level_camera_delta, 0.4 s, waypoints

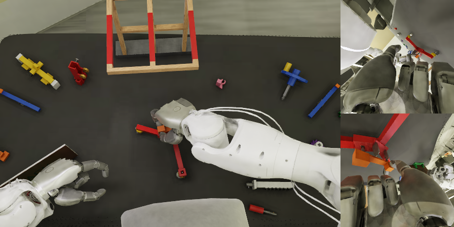R -28 928 266, -28 96 -6, 23 0 -97, 13, tips -45 -80 193, -43 -99 194, -28 -73 100, -8 -77 94, 10 -85 84. L -171 884 114, 80 60 -10, 9 5 100, 29, tips -50 73 194, -48 111 192, -28 77 99, -7 79 94, 11 85 83. Camera 1015, 0 95 32, 100 0 0

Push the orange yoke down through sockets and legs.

R499506500501499500487t500501500i500500500m500500500 L500500500500500500503t500501500i500499500
